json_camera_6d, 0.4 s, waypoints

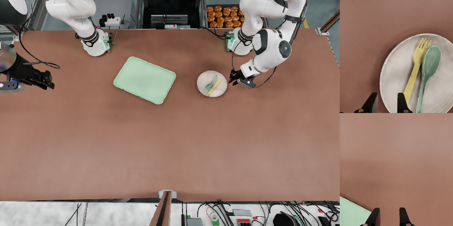R -484 -108 677, 6 29 96, -100 7 4, 26. L 376 -185 1026, -28 22 93, -89 -42 -16, 26. Camera 1042, -2 -33 -94
{"right": {"position": [-0.484, -0.108, 0.677], "rotation": [0.059, 0.956, -0.289, -0.997, 0.073, 0.038], "gripper": 0.026}, "left": {"position": [0.376, -0.185, 1.026], "rotation": [-0.358, 0.878, -0.317, -0.891, -0.423, -0.163], "gripper": 0.026}}

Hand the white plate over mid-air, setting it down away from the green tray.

{"right": {"position": [-0.484, -0.108, 0.677], "rotation": [0.059, 0.956, -0.289, -0.997, 0.073, 0.038], "gripper": 0.026}, "left": {"position": [0.390, -0.175, 1.061], "rotation": [-0.357, 0.883, -0.304, -0.887, -0.422, -0.185], "gripper": 0.026}}
